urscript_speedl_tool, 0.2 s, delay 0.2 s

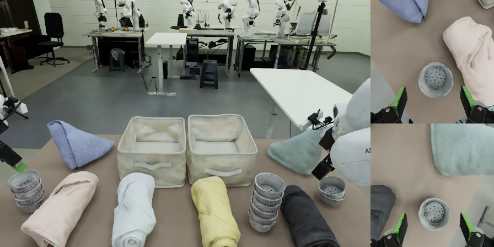R 427 437 534, 14 89 43, 81 -35 47, 87. L -455 402 496, 19 94 29, 85 0 -53, 87. Camera 562, 1 48 88, 100 -2 0

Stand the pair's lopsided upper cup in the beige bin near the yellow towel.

speedl(in_tool([-0.011, 0.004, 0.019, 0.00, 0.00, 0.00]), a=5) # right
rq_move(0) # right
speedl(in_tool([-0.012, -0.004, 0.006, 0.00, 0.00, 0.00]), a=5) # left
rq_move(1) # left
